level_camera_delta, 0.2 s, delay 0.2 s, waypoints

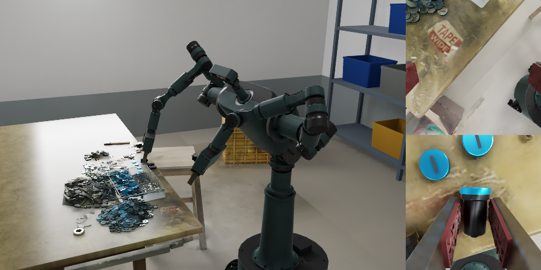R -282 799 1848, -26 97 -1, -5 0 100, 20. L -23 682 1414, -45 87 22, 44 0 90, 86. Base. Camera 817, 0 34 94, 100 0 0

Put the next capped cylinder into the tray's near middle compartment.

R500460500500500500480 L501499501501500500500 B500500499
